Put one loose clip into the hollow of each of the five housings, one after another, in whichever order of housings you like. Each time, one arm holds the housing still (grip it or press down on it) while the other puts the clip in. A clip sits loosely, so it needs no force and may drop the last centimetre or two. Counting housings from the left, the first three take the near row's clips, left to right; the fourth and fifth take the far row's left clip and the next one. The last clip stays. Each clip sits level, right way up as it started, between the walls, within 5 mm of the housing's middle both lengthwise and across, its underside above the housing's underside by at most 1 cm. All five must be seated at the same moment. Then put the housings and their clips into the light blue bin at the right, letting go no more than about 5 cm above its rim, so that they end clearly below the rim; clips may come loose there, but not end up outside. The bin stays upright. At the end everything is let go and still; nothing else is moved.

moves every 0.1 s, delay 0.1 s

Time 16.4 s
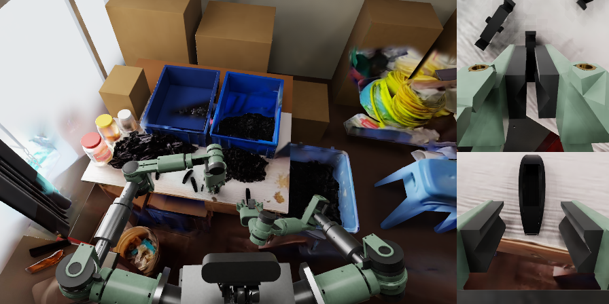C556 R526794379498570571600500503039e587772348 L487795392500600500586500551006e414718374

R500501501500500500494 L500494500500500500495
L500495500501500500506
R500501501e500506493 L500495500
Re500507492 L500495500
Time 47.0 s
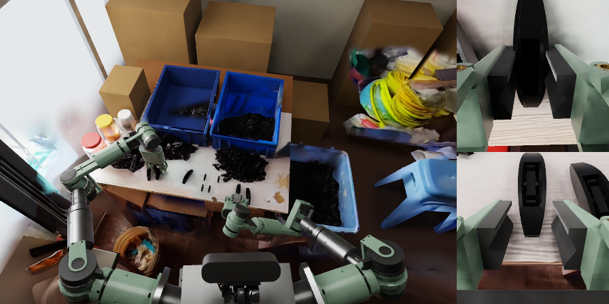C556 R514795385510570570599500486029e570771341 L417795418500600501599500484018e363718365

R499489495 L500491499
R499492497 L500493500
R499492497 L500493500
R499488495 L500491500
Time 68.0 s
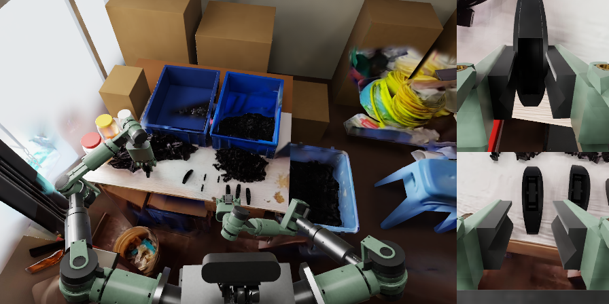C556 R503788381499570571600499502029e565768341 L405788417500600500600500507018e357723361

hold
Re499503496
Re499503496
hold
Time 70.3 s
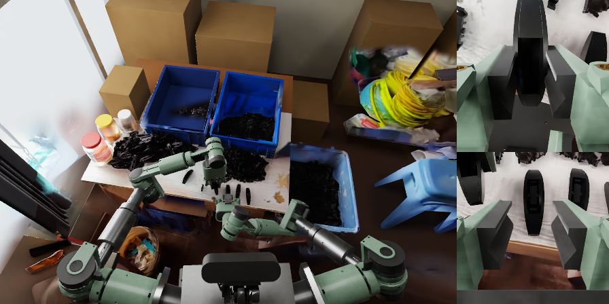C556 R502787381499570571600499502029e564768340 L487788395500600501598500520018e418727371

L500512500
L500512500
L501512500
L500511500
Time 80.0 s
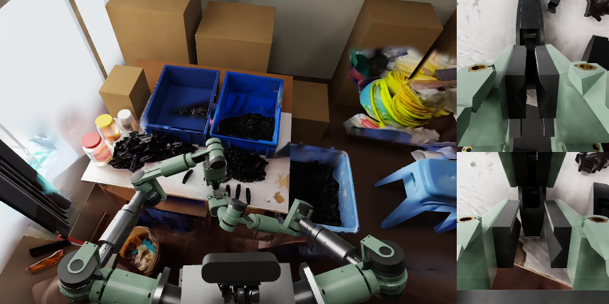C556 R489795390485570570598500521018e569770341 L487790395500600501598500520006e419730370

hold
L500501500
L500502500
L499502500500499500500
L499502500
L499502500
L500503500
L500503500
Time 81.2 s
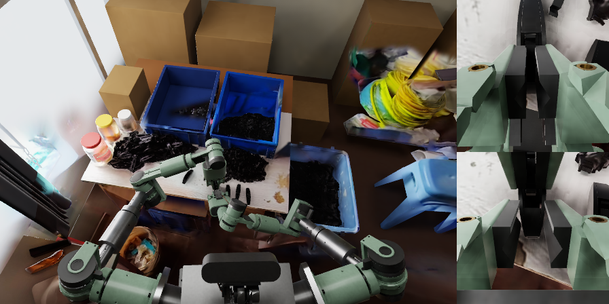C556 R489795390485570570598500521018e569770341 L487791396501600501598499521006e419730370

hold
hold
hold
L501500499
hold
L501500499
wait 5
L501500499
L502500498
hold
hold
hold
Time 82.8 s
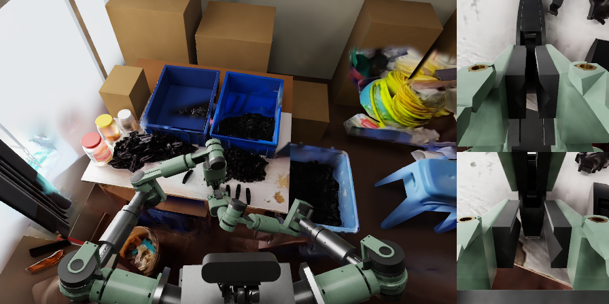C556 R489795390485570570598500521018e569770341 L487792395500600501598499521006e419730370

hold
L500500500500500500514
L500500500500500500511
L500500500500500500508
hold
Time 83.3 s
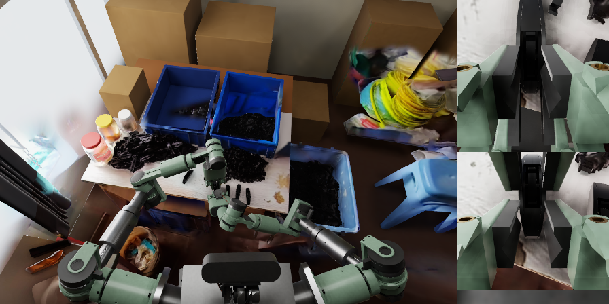C556 R489795390485570570598500521018e569770341 L487792395500600501598499521015e419730370

hold
hold
L500495500
L501489500
L500488500500500500516
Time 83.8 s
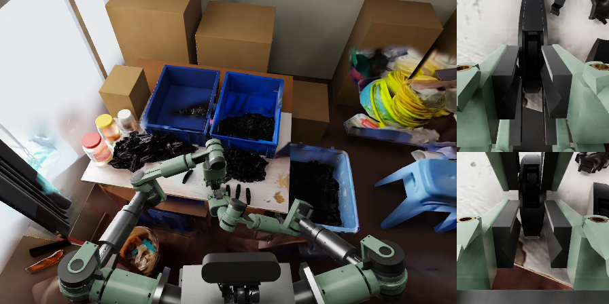C556 R489795390485570570598500521018e569770341 L487791395500600501598500521015e419730370

L499488500500500500516
L499493500500500500511
hold
hold
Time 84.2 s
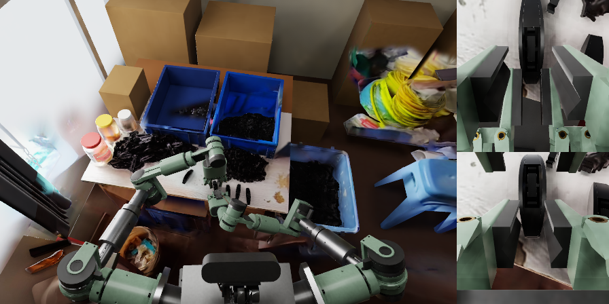C556 R489795390485570570598500521018e569770341 L487787395500600501598500521030e420728370

hold
L499501501e500500500
L494501505500503500500e496499501
L488500509500508500500e491499502
L483500512500511500500e487499503
L479501514500512500500e483498503
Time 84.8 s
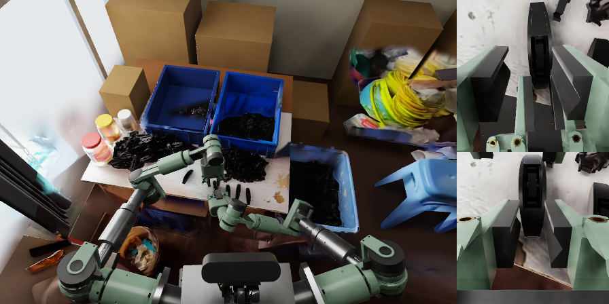C556 R489795390485570570598500521018e569770341 L483787398500600501599500512030e417728371

L475501517500514500500e480498503
L472501518500516500500e478498503
L470501517500516500500e476498503
L469501517500516500500e476497502
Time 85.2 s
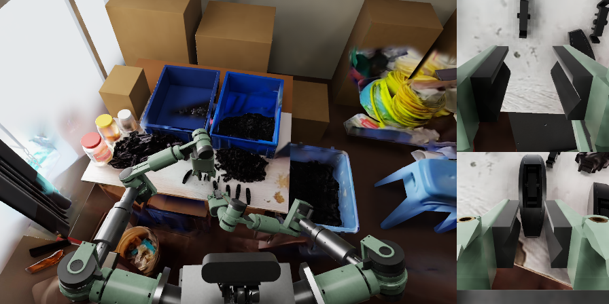C556 R489795390485570570598500521018e569770341 L472787405500600501599500488030e408727372

L470501516500516500500e477497501
L472500514500514500500e479498501
L475500512500512500500e482498500
L479500510500511500500e485498500
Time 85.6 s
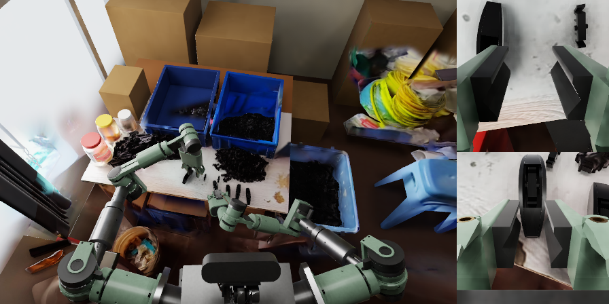C556 R489795390485570570598500521018e569770341 L459787411500600501594500465030e399726372

L484500507500508500500e488498500
L491500504500504500500e493499500
L496500502e498500500
hold
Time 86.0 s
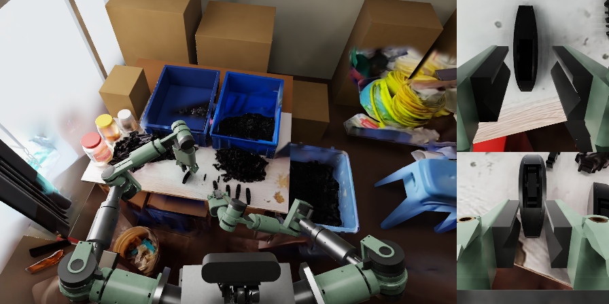C556 R489795390485570570598500521018e569770341 L454787414500600501590500456030e394725372

hold
hold
hold
R500500500500500500514 L498505499
R500500500500500500514 L497510498
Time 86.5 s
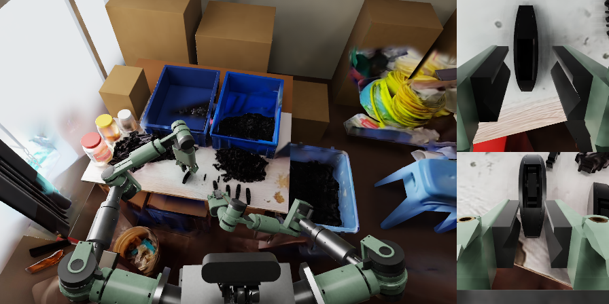C556 R489795390485570570598500521019e569770341 L454787413501600501590500456030e394726372

R500500500500500500511 L496512498500501500500
L495511499
L497510499
L500509499
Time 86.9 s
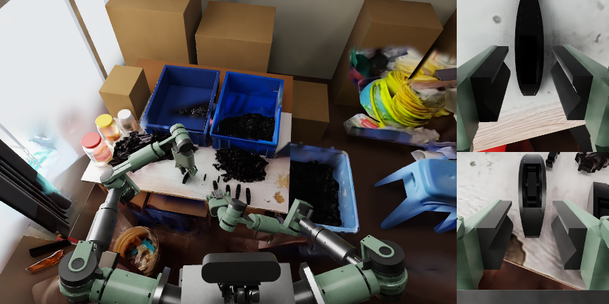C556 R489795390485570570598500521029e569770341 L452792413501600500589499455030e392728371

L501509499
L501509500
L500506500
L500504500
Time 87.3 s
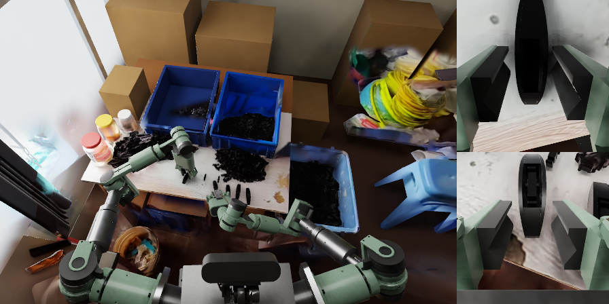C556 R489795390485570570598500521029e569770341 L452795413501600501589499455030e391730370

L500503500500501500495
L500501500500501500495
L500500500500500500493
L500500500500500500493
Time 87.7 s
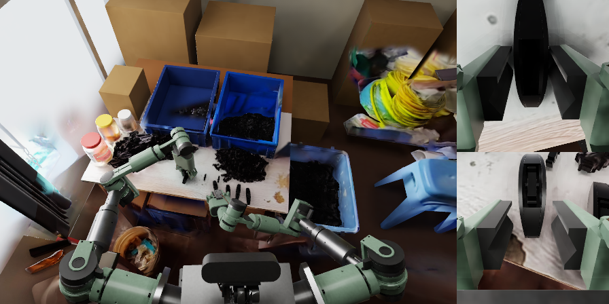C556 R489795390485570570598500521029e569770341 L452796413501600501589499454025e391731370

L500500500500500500493
L500500500500500500493
L500500500500500500493
L500500500500500500495
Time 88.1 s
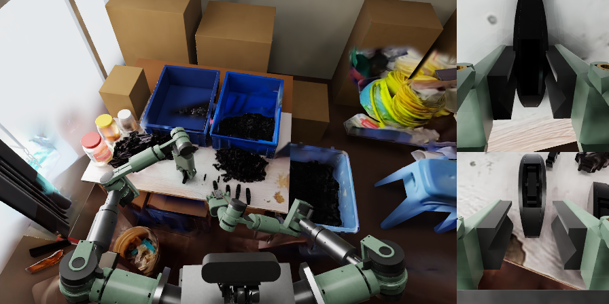C556 R489795390485570570598500521029e569770341 L452796413501600501589499454018e391731370

L500500500500500500495
L500495500500500500506
L500491500
L499494500
R500494498 L500493500
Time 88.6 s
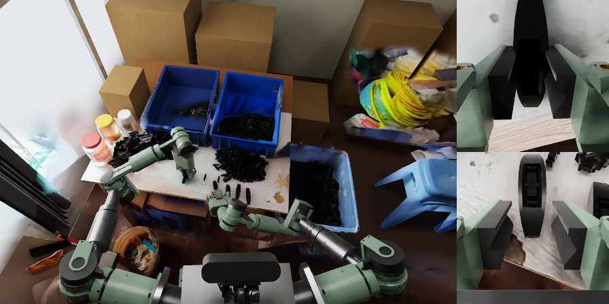C556 R489795390485570570598500521029e569770341 L452795413500600500589500454018e392730370

R500489496 L500491500
R500492497 L500493500
R500491497 L500493500
R500488496 L500490500
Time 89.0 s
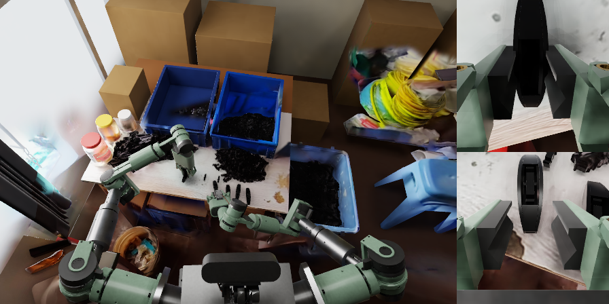C556 R490793389486571569598499520029e568769341 L452792412500600500589500454018e392728371

R500492498 L500493500
R500492498 L499493500
R500488496 L499491500
R500492497 L500494501
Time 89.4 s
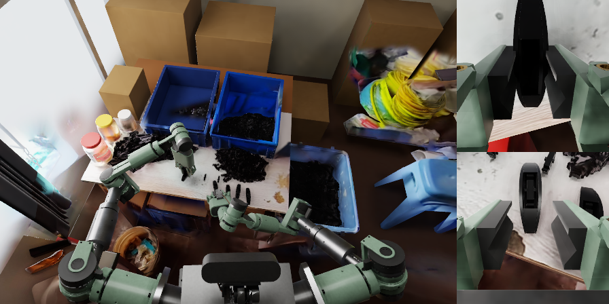C556 R490789387486571569598499520029e566768341 L452789412500600500589500454018e392727371

R500498499 L500498500
hold
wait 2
L501500500500498500500e501500500
L502500498500495500500e503501500
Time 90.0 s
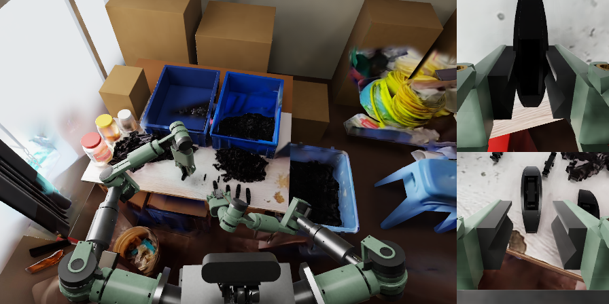C556 R490788387486571569598500521029e565767341 L452788412500600500589500455018e392726372

L504501496500491500500e505503500
L507501495500486500500e507504499
L509501494500483500500e509505499
L510501492500481500500e510506499
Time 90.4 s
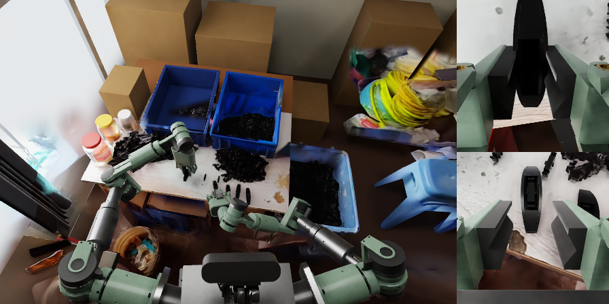C556 R490788387486571569598500521029e565767341 L454787411500600501596500471018e394727372

L511501491500480500500e510506499
L511501491500479500500e511507498
L510501492500478500500e511507498
L510501492500479500500e510507498
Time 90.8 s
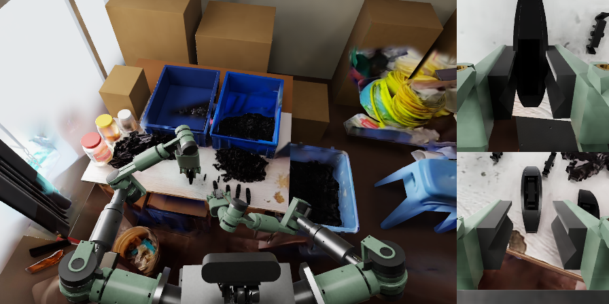C556 R490788387486571569598500521029e565767341 L458787407500600501600500504018e398730371

L510501492500480500500e510506498
L509501492500482500500e509506498
L507500494500486500500e507505498
L505500496500489500500e505503499
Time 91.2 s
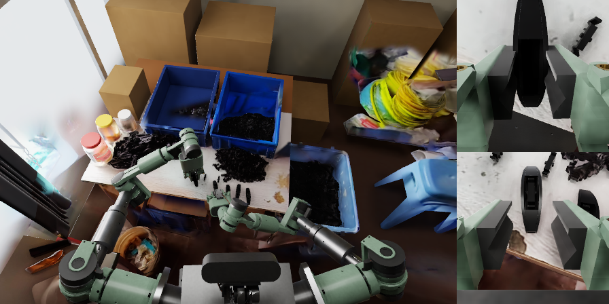C556 R490788387486571569598500521029e565767341 L462788404500600501595500532018e401733370

L503501497500493500500e503502499
Le501501500
hold
hold
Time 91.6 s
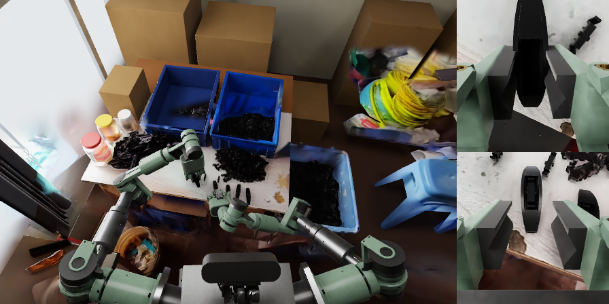C556 R490788387486571569598500521029e565767341 L463788403500600501592500540018e402734370

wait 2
L500505500
L500510500
L500512500
L500512500
L501512499
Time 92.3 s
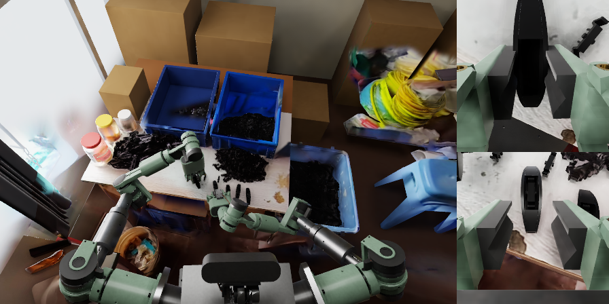C556 R490788387486571569598500521029e565767341 L463791403500600501591499541018e402735369

L501512499
L500508500
L500504500
L500503500
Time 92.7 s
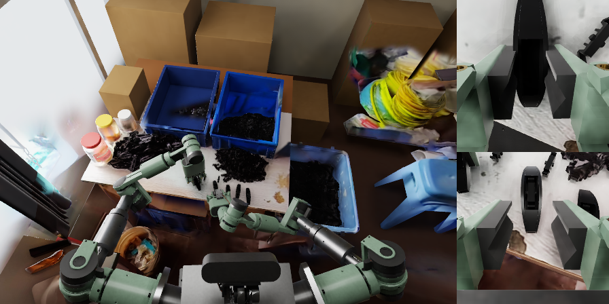C556 R490788387486571569598500521029e565767341 L464795403500600501591499540018e402738368

L499502500500501500514
L500501500500501500514
L501501500500500500511
hold
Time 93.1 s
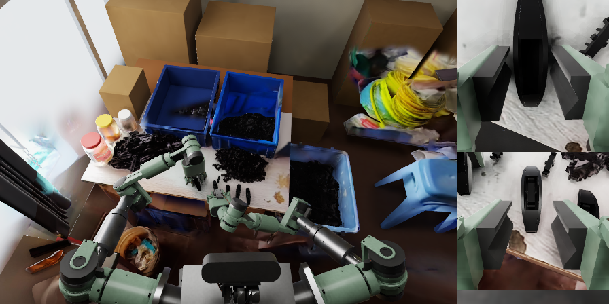C556 R490788387486571569598500521029e565767341 L464796403500600501592499540029e402738368

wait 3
L500496500
L499492500
L499490501
L500490501
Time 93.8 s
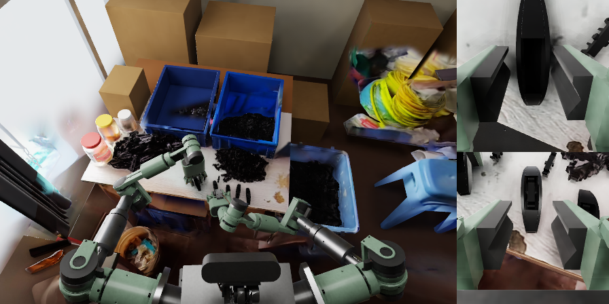C556 R490788387486571569598500521029e565767341 L463795403500600501592500540030e402737368

L500491500
L500491500
L500489500500500500495
L500487500500500500495
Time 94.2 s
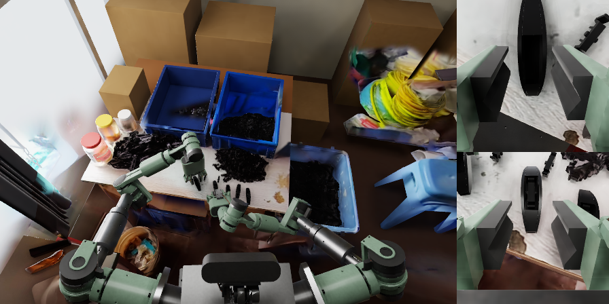C556 R490788387486571569598500521029e565767341 L463791403500600501592500539030e402735369

L500492500500500500493
L500498501
hold
hold
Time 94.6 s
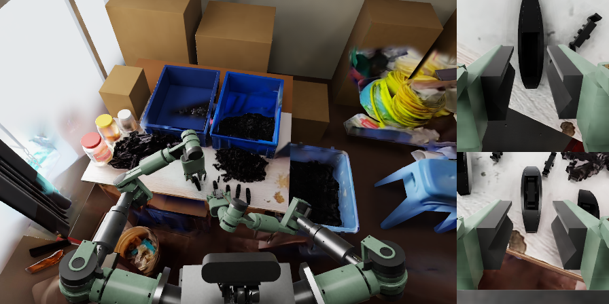C556 R490788387486571569598500521029e565767341 L464788403500600501592500539023e403734370

hold
L501500500500501500500e501499500
L505501503500507500500e504497501
L509501506499513500500e508494502
L512502508499517500500e511492502
L514502510500520500500e513492502
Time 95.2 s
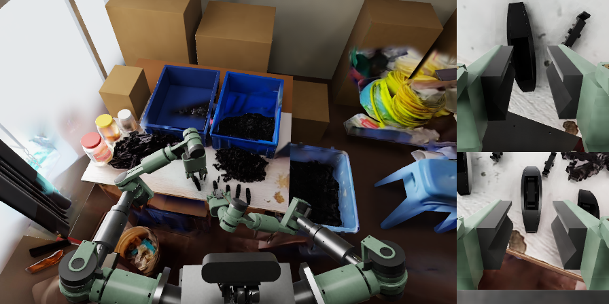C556 R490788387486571569598500521029e565767341 L466788405500600500597500526023e405732371

L514502511500520500500e513491502
L514501511500520500500e513491502
L512501510501518499500e511492501
L510501508501513499500e508494501
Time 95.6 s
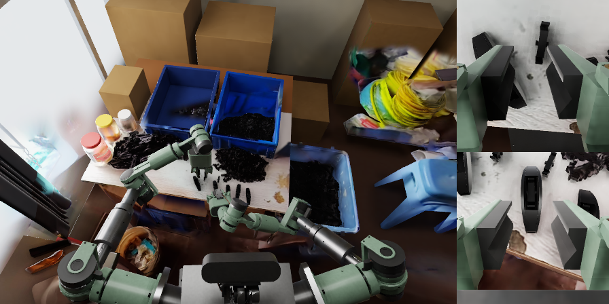C556 R490788387486571569598500521029e565767341 L471789410500600500600500495023e410728372

L505500505500508500500e507495501
L502499502500503500500e504497500
L501500500
hold
